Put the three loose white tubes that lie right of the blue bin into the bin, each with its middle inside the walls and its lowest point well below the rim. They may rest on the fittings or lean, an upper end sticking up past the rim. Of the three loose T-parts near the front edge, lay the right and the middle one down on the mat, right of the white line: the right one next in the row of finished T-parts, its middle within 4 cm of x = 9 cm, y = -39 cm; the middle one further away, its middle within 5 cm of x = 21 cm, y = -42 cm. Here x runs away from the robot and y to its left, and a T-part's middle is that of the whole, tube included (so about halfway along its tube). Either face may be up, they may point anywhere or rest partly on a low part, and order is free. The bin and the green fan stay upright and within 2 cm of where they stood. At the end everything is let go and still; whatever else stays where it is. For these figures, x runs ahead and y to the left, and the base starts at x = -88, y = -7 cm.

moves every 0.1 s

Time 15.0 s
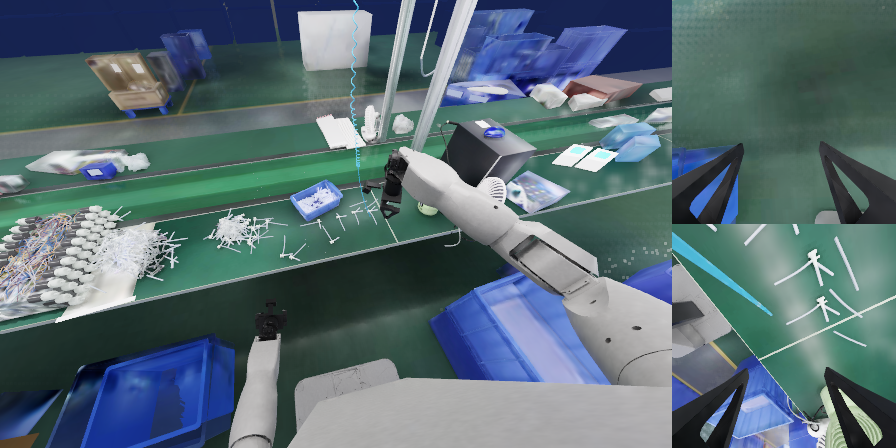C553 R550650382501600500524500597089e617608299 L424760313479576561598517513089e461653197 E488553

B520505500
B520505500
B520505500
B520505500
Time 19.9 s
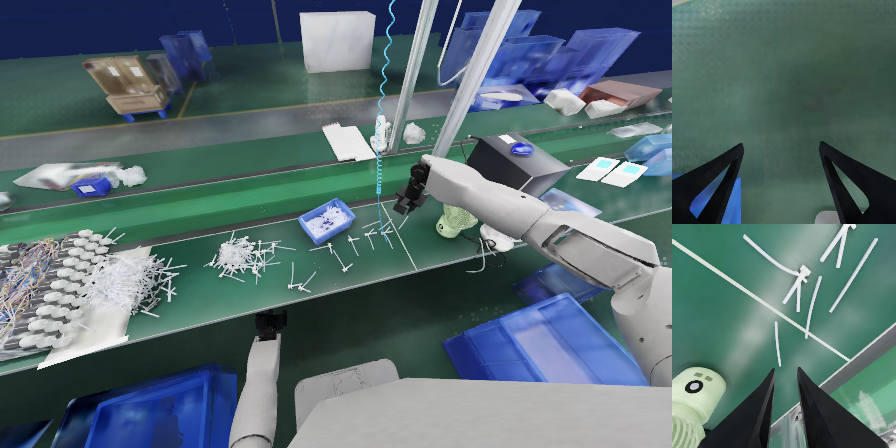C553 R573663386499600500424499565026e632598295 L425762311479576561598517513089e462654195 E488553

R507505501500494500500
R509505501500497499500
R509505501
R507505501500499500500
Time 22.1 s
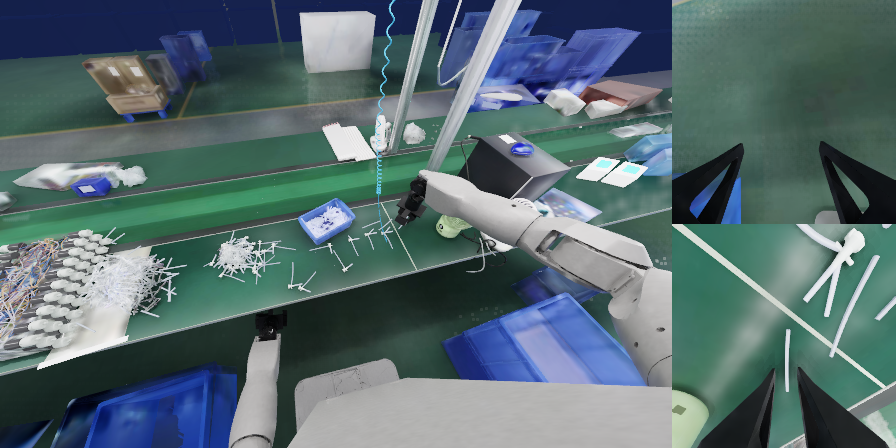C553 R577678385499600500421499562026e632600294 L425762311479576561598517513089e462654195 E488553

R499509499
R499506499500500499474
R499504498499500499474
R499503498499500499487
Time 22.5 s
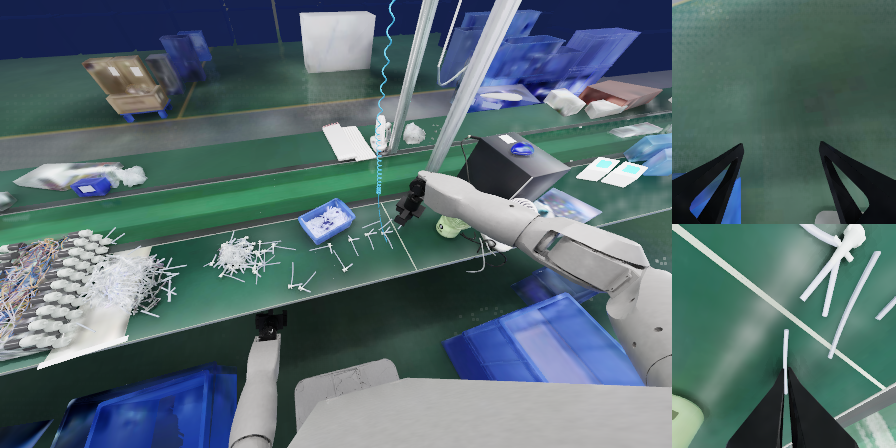C553 R576679386498600501421498562004e631600294 L425762311479576561598517513089e462654195 E488553

R499503498
R500503498
R499503498
R499496498
R500488498
R502478499
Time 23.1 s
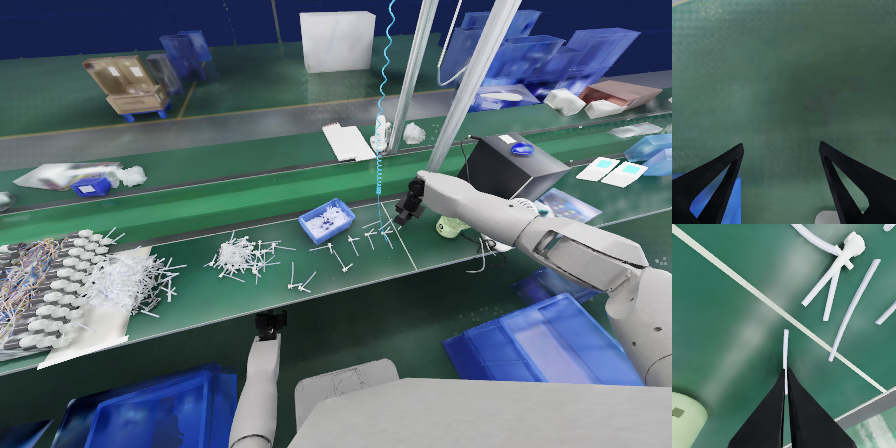C553 R575678384500600499421500561003e631600294 L425762311479576561598517513089e462654195 E488553

R500471501
R503465504
R503463504
R502467503
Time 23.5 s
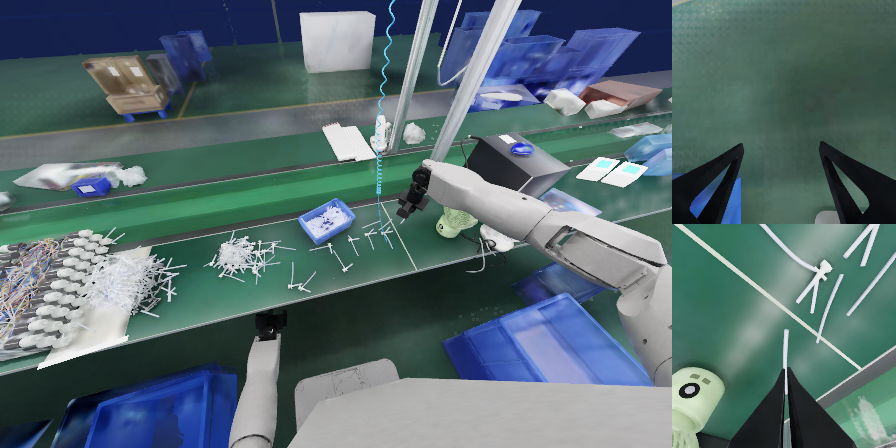C553 R576667384500600499421500561003e634597294 L425762311479576561598517513089e462654195 E488553

R501471502
R501483501
R501493502
R501498501
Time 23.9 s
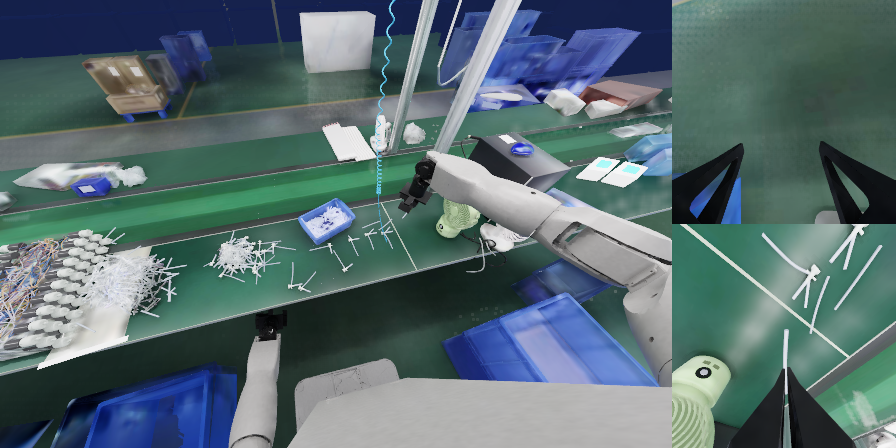C553 R575659385499600500421499561003e635594295 L425762311479576561598517513089e462654195 E488553

hold
hold
R489499500500502500498
R476500500500504500498
R466499499500505500498
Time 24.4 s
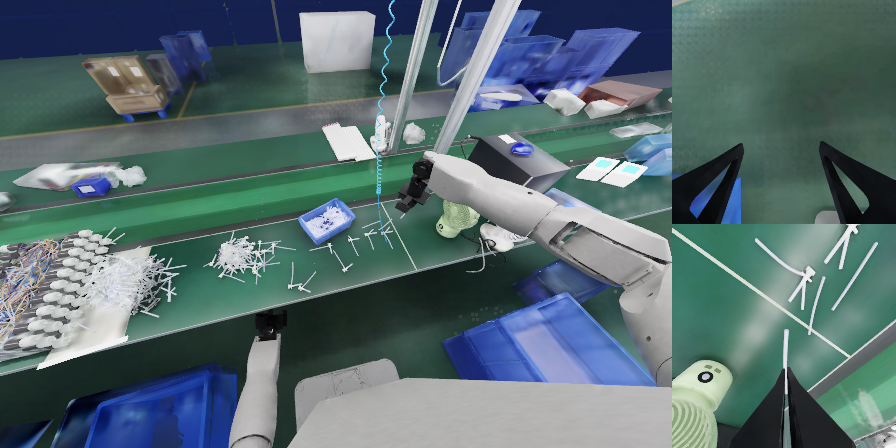C553 R572660385500600500425500566003e633595296 L425762311479576561598517513089e462654195 E488553

R457499499501504501498
R457498500501505501498
R459498500500506500498
R460499499500507500498e478500514
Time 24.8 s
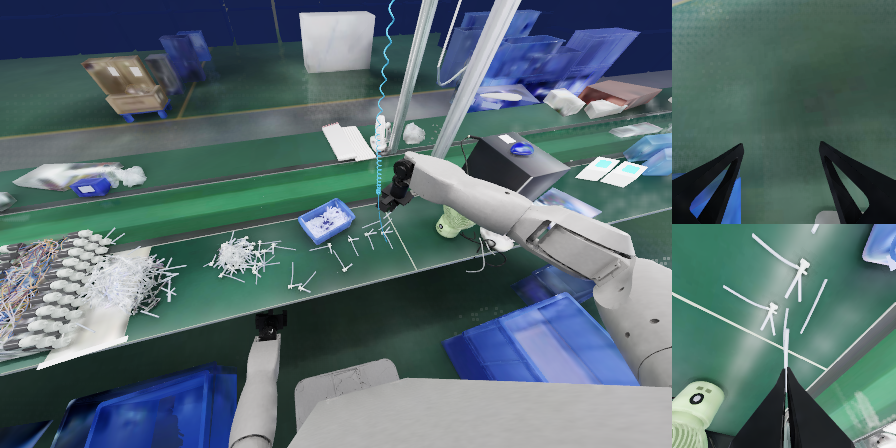C553 R556660384500600500431500572001e625598300 L425762311479576561598517513089e462654195 E488553

R459499500501507500498e478498514
R460496502501508501500
R460495503501508501500
R459497501500508501500
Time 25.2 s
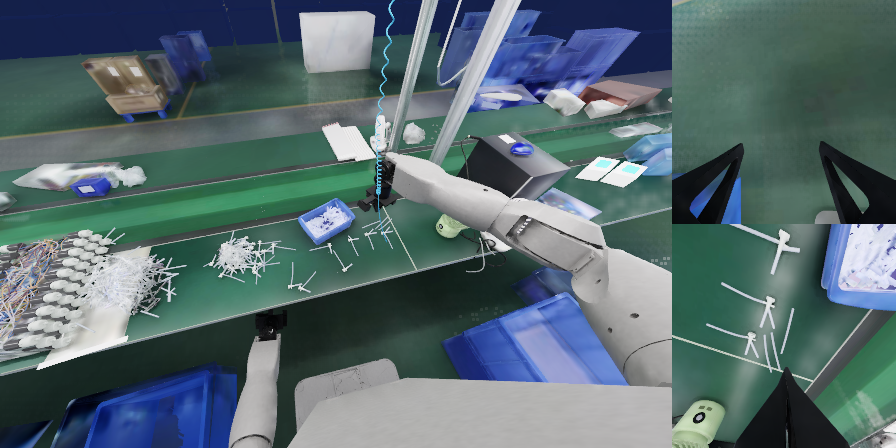C553 R541659384499600500440499580000e616598305 L425762311479576561598517513089e462654195 E488553

R459498500500508500500
R459499499500508500500e474498513
R460498500501507500500e475495513
R460495501501507501500
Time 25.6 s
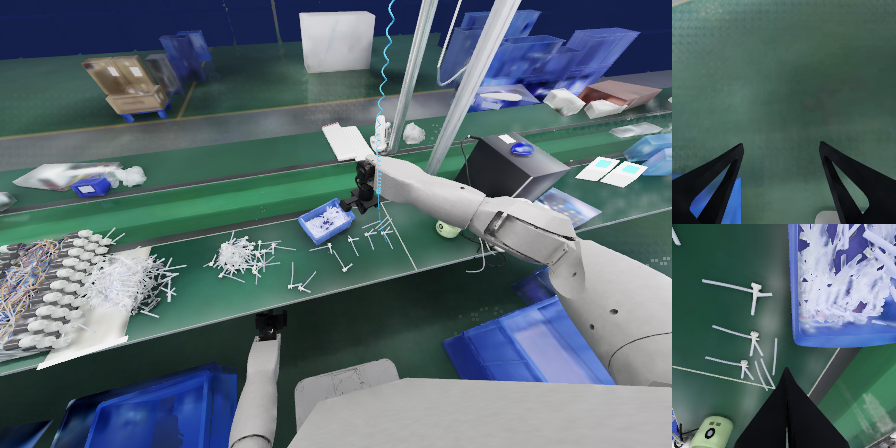C553 R527660382501600499450501586000e605599309 L425762311479576561598517513089e462654195 E488553

R459494503501508501500
R459497501501507501500
R459498500501506500500
R460499499500505500500e470495510
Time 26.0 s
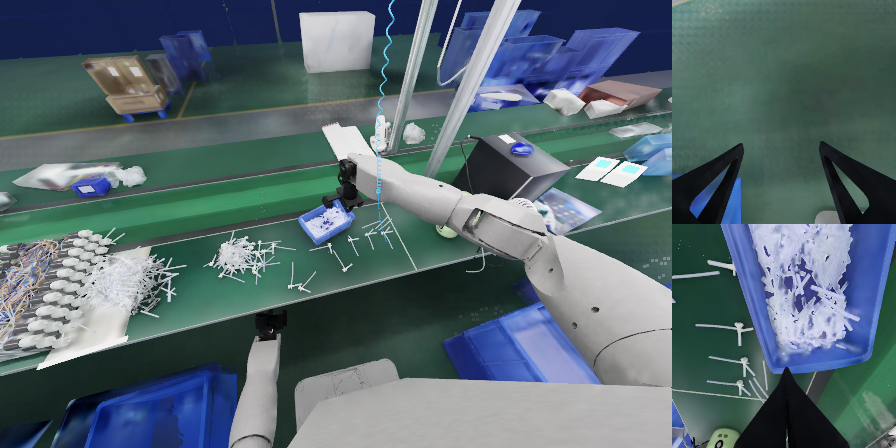C553 R514659383500600500458500591000e595600312 L425762311479576561598517513089e462654195 E488553

R461498500500504500500e470492510
R465499502
R470501503502501501500
R481503501
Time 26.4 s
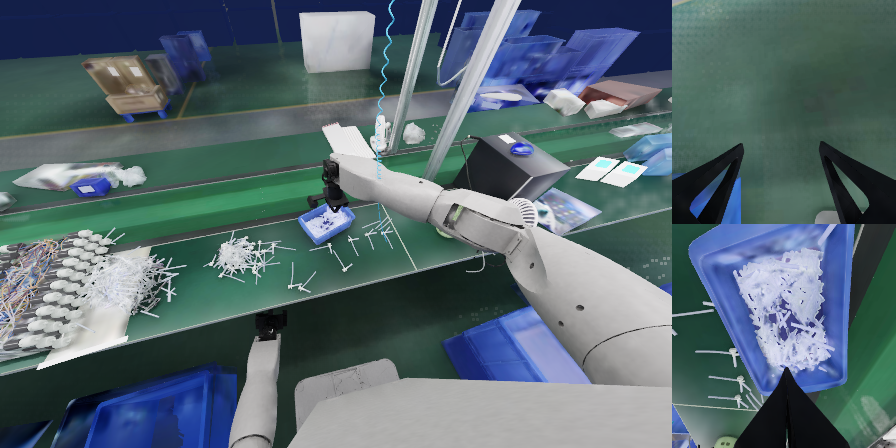C553 R499659383499600500462500593000e584598315 L425762311479576561598517513089e462654195 E488553

R488508500
R492512500
R495513500e493499501
R496512499e495498502
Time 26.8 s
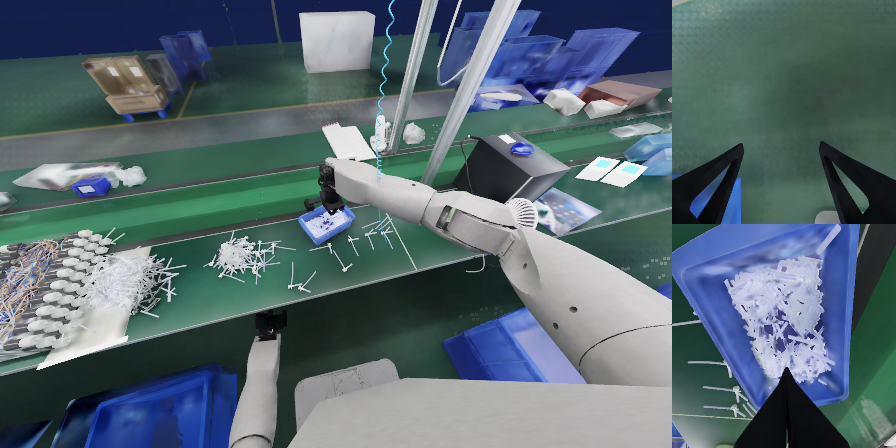C553 R497665382500600500462500593000e581599315 L425762311479576561598517513089e462654195 E488553

R497507501
R496503503
R496502502
R498505501
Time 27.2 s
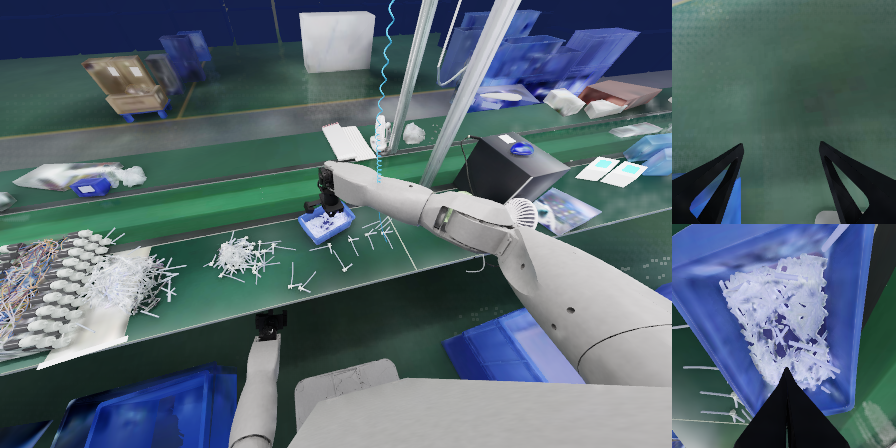C553 R497667382500600500463500593000e580599315 L425762311479576561598517513089e462654195 E488553

R498506501
R499504501500500500518
R499502500500500500518
R499500500500500500514
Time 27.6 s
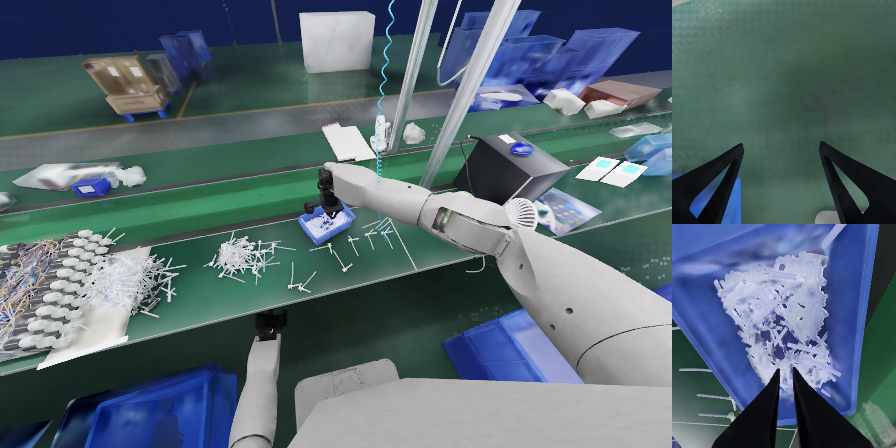C553 R497668383500600500463500593016e579599314 L425762311479576561598517513089e462654195 E488553

hold
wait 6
R500492500
R501483500
R512478502501499501500
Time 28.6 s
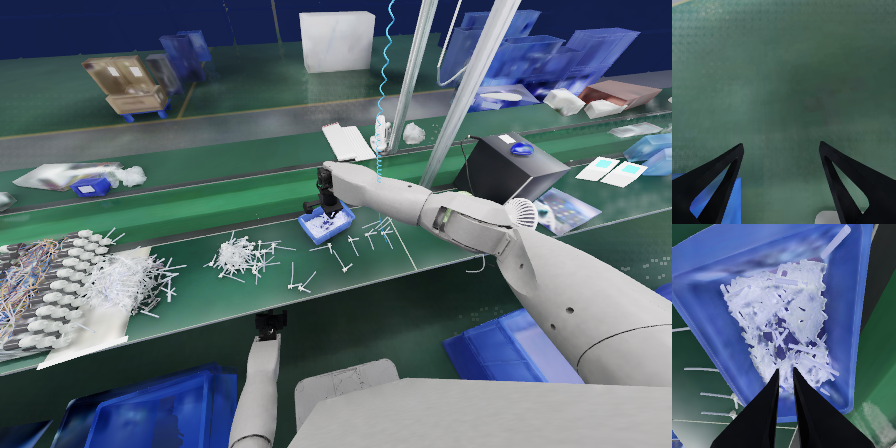C553 R496665382500600500462500592016e581599315 L425762311479576561598517513089e462654195 E488553

R521473505501498501500
R535483507500497500500
R542493508500495499500
R541498505500494499500e534490499
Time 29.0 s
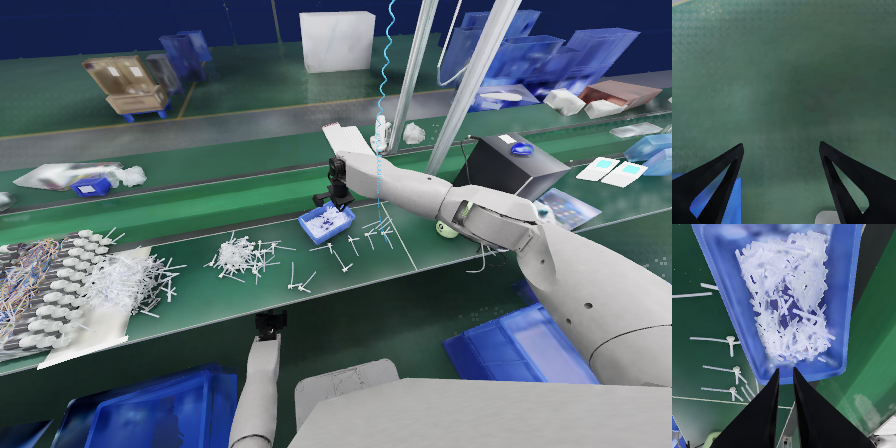C553 R507658384499600501456499590016e591595315 L425762311479576561598517513089e462654195 E488553

R540501503500493499500e533490498
R539500504500492500500
R538497507501492501500
R539498506501492500500
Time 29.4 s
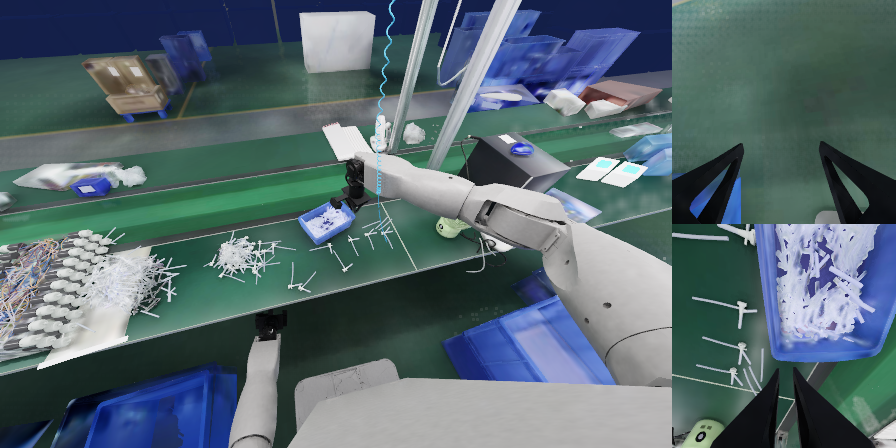C553 R520660384500600500447500585016e601593314 L425762311479576561598517513089e462654195 E488553

R539499505500492500500
R539500504500492500500
R538500504500491500500
R539500504500492500500
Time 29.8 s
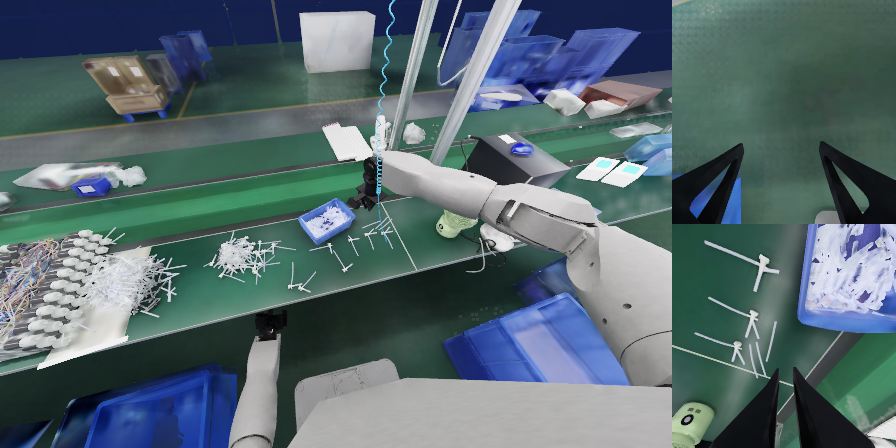C553 R536659387500600500435500576016e612590311 L425762311479576561598517513089e462654195 E488553

R539501504500493500500
R536501503500493500500
R532501502500494500500
R520501501
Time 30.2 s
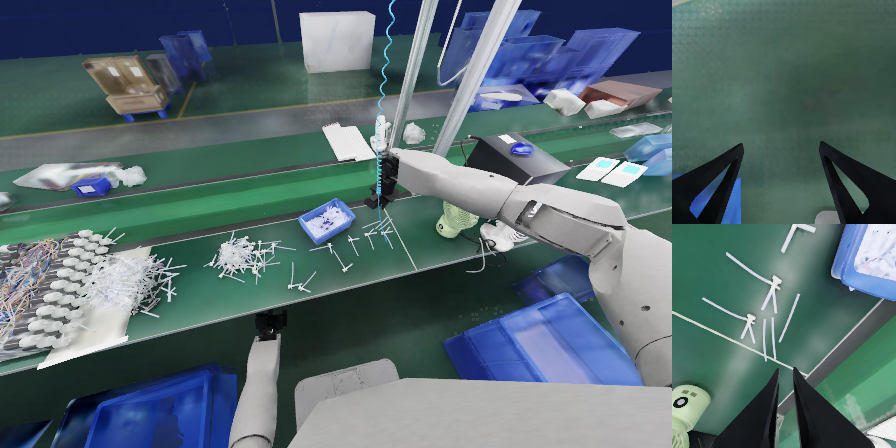C553 R549659388500600500429500570016e620588308 L425762311479576561598517513089e462654195 E488553

R515503501501498500500
R515505501500497500500
R513506500
R511508500
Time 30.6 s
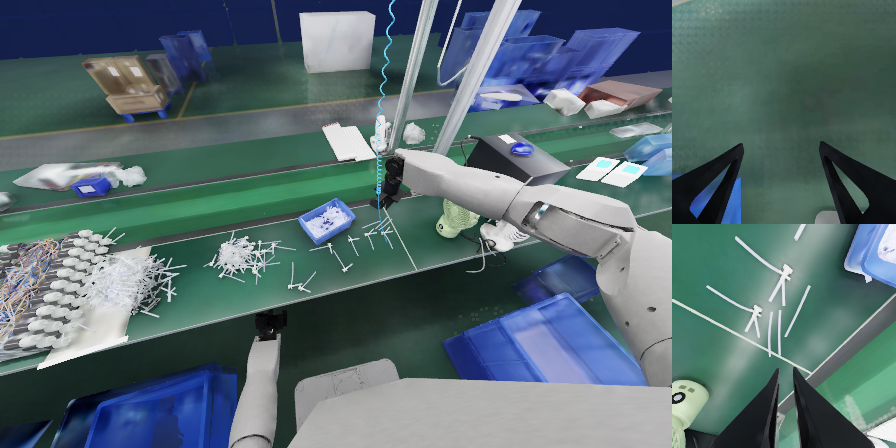C553 R552659388499600500426500567016e622588307 L425762311479576561598517513089e462654195 E488553

R510509500500499500500
R509509500
R507508500
R505508500
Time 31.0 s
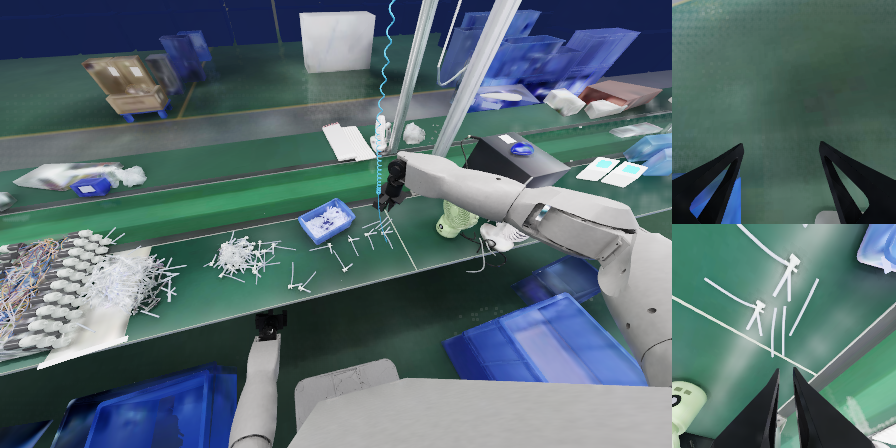C553 R555662388499600500425500567016e623588306 L425762311479576561598517513089e462654195 E488553

R503508500
R502508499
R502506499
R501503499
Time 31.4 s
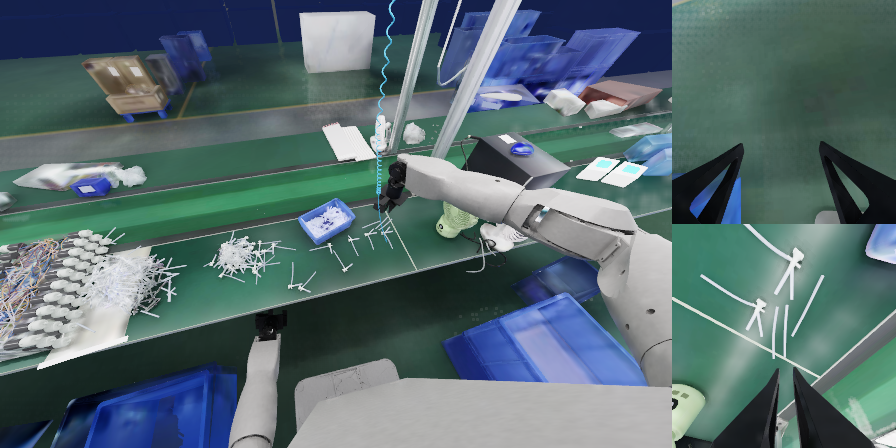C553 R556664388499600500426500567016e623589306 L425762311479576561598517513089e462654195 E488553

R501501500
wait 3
R501508500
R501515500
R502524499
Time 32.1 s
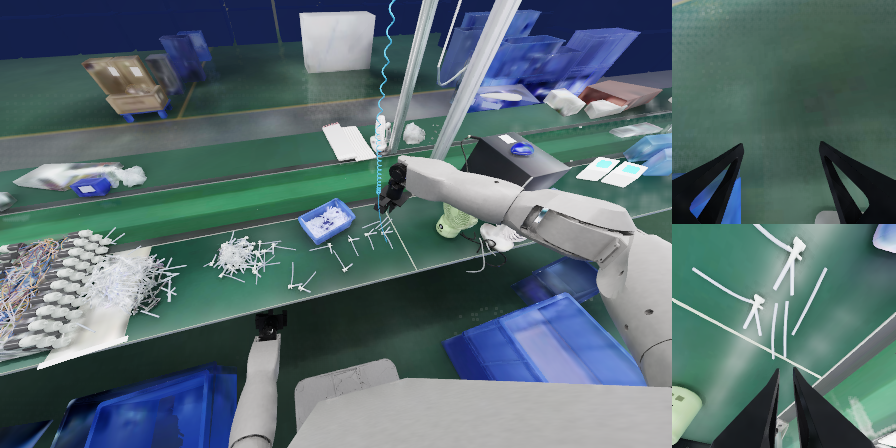C553 R557668389499600501426499567016e623590306 L425762311479576561598517513089e462654195 E488553

R500529497
R498526497
R499521498
R499514500
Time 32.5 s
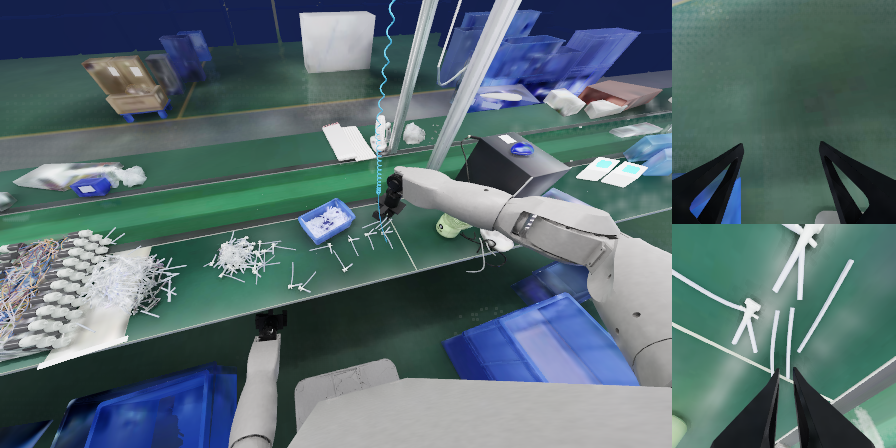C553 R557677388499600500426500567016e620594305 L425762311479576561598517513089e462654195 E488553

R499510500
R499507500
R499506500
R499504500500500500483
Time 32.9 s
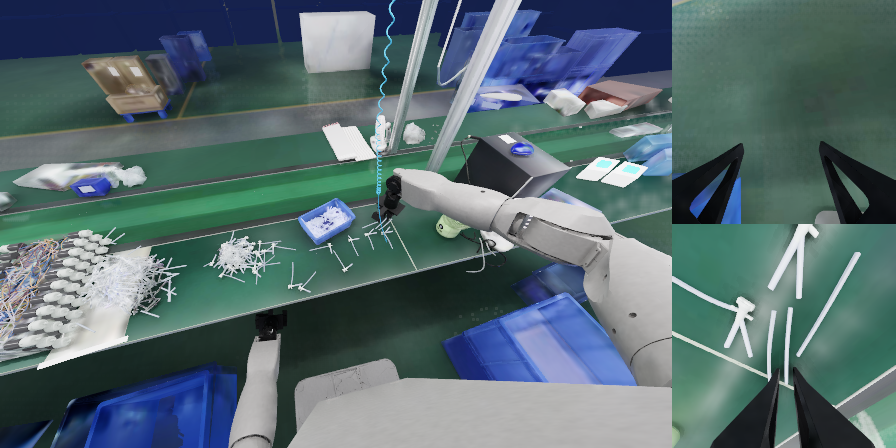C553 R557679389500600500426500567011e619595305 L425762311479576561598517513089e462654195 E488553

R500503499500500499483
R498502500501500500495
R498502500
R498503500
R499502500
R498495500
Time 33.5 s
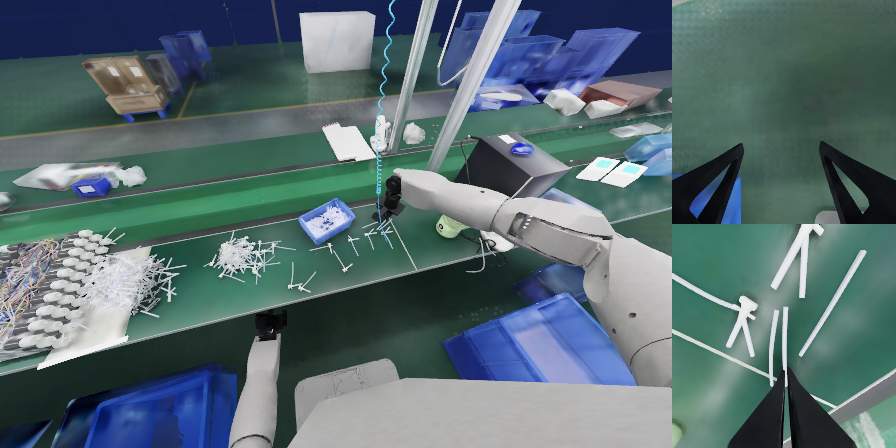C553 R557679389500600500426500567003e620594305 L425762311479576561598517513089e462654195 E488553

R498489500
R500479500
R502471500
R503465502
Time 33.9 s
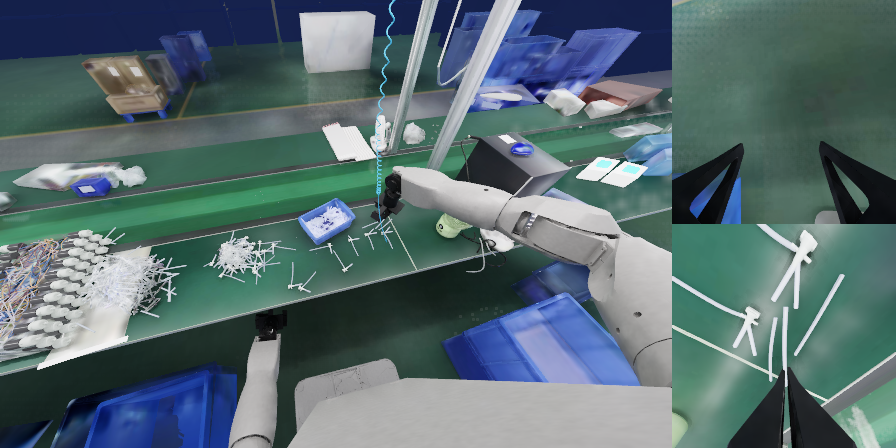C553 R555674387499600501425499566003e621593305 L425762311479576561598517513089e462654195 E488553

R504462504
R504466502
R503470500
R502482500
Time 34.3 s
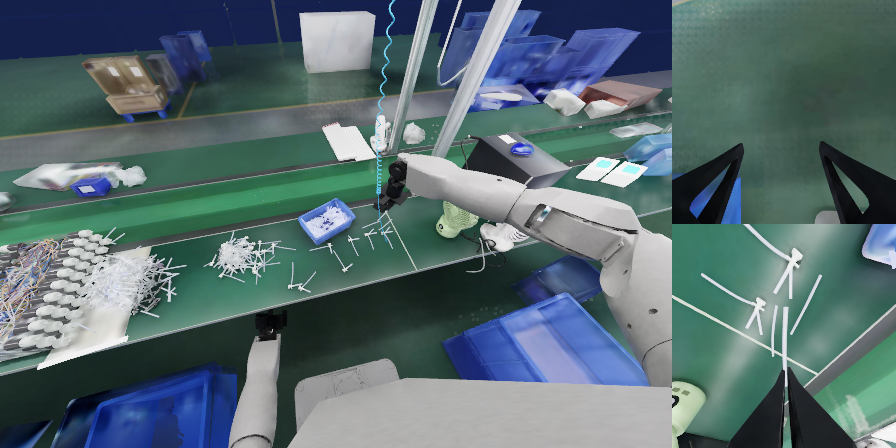C553 R556663389499600501425499566003e624588306 L425762311479576561598517513089e462654195 E488553

R502491500
R502496499
R502497499
R503498499
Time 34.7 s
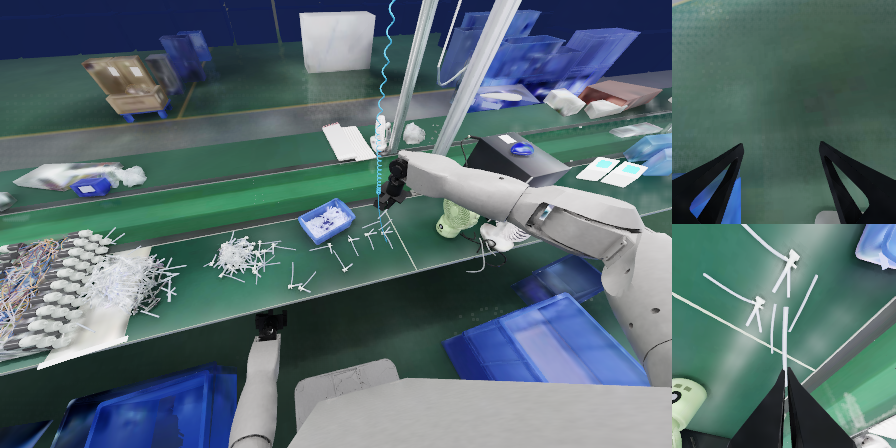C553 R555661389499600502425498566003e624588306 L425762311479576561598517513089e462654195 E488553

R502497499
R502498499
R501498500e500504498
hold
